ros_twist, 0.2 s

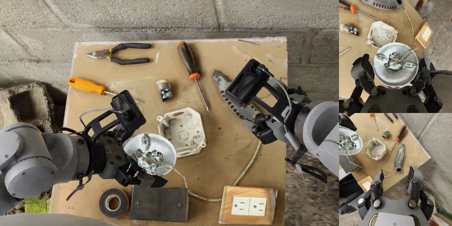R 370 -163 143, 40 58 -71, 82 -57 0, 67. L 282 35 94, 22 -62 -76, -76 -59 26, 115. Camera 106 -192 956, 29 22 -93, 9 -98 -20

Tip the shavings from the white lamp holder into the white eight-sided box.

right_twist: {linear: {x: 0.000, y: 0.000, z: 0.000}, angular: {x: 0.00, y: 0.00, z: 0.00}}
right_gripper: {position: 0.068}
left_twist: {linear: {x: -0.009, y: -0.023, z: 0.000}, angular: {x: 0.06, y: 0.11, z: 0.09}}
left_gripper: {position: 0.109}
